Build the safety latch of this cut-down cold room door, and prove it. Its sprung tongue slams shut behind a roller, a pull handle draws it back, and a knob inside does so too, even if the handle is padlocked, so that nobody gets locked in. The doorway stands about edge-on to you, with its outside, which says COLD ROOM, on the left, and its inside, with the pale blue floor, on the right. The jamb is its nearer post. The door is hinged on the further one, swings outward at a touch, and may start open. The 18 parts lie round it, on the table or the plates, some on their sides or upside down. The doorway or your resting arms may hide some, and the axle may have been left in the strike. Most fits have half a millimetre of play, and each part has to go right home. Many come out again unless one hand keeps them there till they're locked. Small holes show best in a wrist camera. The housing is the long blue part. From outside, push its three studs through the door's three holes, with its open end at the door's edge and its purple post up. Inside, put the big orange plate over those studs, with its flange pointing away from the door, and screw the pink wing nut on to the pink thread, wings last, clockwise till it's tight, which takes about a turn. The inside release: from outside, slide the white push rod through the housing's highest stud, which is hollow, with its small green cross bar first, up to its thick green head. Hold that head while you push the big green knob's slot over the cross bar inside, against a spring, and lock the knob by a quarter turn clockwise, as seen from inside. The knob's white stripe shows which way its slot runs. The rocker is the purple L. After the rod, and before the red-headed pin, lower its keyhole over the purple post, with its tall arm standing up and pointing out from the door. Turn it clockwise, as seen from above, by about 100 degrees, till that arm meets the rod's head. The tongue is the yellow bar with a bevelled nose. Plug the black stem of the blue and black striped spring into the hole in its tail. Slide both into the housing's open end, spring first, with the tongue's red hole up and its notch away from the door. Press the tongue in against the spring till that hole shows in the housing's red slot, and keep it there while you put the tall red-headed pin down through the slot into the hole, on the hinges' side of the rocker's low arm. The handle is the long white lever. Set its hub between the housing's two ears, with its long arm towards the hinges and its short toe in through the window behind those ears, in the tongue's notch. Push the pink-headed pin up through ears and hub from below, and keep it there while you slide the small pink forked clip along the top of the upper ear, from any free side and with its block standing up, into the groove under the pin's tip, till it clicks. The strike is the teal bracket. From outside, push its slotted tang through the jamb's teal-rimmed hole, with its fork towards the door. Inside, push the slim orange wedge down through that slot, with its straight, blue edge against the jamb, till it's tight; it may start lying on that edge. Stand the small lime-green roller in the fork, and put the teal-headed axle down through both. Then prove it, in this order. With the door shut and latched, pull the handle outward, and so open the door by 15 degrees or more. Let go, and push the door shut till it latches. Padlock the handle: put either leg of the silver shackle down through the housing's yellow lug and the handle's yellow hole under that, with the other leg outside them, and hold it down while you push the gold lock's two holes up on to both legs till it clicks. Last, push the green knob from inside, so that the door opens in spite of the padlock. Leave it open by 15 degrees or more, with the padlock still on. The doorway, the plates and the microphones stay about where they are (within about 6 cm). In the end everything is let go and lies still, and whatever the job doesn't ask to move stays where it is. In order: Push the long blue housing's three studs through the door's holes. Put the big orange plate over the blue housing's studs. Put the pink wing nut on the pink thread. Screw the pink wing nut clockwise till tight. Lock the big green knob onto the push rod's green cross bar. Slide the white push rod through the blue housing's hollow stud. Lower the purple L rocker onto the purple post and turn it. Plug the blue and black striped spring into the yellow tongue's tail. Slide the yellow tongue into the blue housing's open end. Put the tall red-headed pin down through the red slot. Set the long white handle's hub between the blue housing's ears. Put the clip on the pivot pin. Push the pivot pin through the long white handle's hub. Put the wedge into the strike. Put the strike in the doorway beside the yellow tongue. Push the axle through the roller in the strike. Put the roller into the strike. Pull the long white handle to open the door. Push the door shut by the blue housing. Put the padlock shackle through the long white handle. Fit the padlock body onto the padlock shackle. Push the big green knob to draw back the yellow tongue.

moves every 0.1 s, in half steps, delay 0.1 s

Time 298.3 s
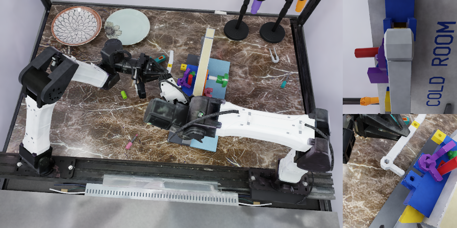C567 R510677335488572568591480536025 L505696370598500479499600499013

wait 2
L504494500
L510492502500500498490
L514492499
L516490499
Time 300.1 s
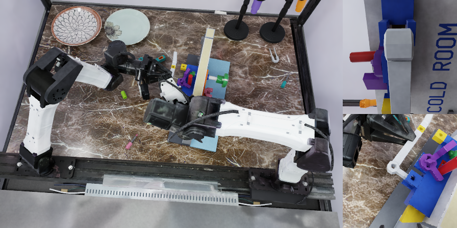C567 R510677335488572568591481537025 L508696370598499478500600498013

L500496500
hold
hold
hold
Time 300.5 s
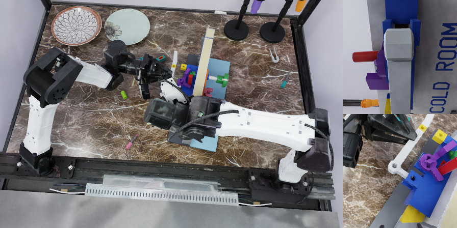C567 R510677335488572568591481537025 L509695370598499478501600499013

hold
L502502500500500502490
L506504498
L508506498
L510506498
L508506500
L508506502
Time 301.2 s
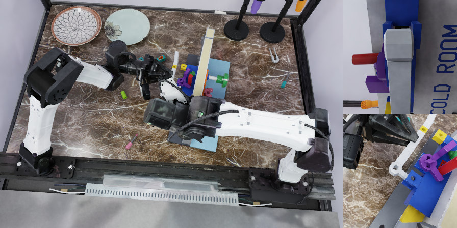C567 R510677335488572568591481537025 L510695369597499478501600499013

L508506500
L510506500
L510504500
L508502500
